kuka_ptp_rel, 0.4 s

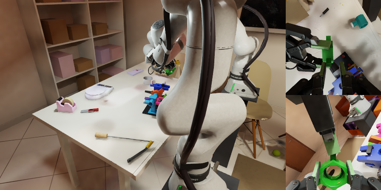R joints -10 45 39 -97 38 85 -87, 372 -87 223, -84 51 -17, 48 57 -66, 51. L joints -46 5 -9 -129 -47 159 105, 361 -50 247, 7 -57 -82, -88 35 -32, 26. Camera -104 936 642, 49 -73 -48, -83 -55 -1

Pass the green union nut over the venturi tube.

R: PTP_REL {A1 -0.01, A2 0.00, A3 0.00, A4 0.00, A5 -0.01, A6 0.06, A7 -0.07}
R: GRIP(10.2)
L: PTP_REL {A1 0.37, A2 0.08, A3 -0.39, A4 0.01, A5 -0.08, A6 0.13, A7 0.12}
L: GRIP(27.0)
